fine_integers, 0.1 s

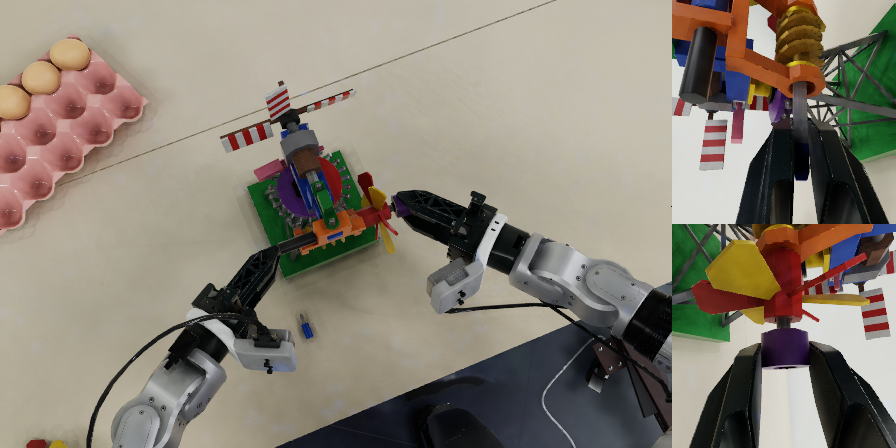R 333 -96 108, 73 66 -18, 24 -1 97, 24. L 325 59 113, 58 -80 -17, -25 2 -97, 8. Camera 141 53 829, 26 -9 -96, -33 -94 0
33336,-9577,10775,10245,18682,16861,2369,32523,5946,11337,-8847,20272,-18159,786

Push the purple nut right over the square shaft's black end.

33441,-9956,10788,10160,18913,17085,0,32493,5815,11365,-8814,20289,-18249,0
